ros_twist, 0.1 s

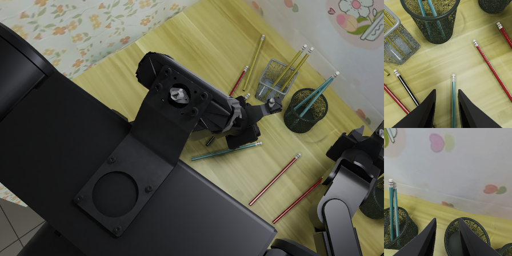R 520 -228 170, 91 0 -43, 0 -100 0, 29. L 421 -23 89, 43 -35 -83, -64 -77 -1, 29. Base. Camera 97 -88 908, 28 21 -94, 60 -80 0

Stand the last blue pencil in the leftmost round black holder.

right_twist: {linear: {x: 0.000, y: 0.000, z: 0.000}, angular: {x: 0.00, y: 0.00, z: 0.00}}
right_gripper: {position: 0.030}
left_twist: {linear: {x: -0.081, y: -0.008, z: -0.025}, angular: {x: 0.29, y: 0.46, z: -0.03}}
left_gripper: {position: 0.030}
cmd_vel: {linear: {x: 0.000, y: 0.000}, angular: {z: 0.00}}
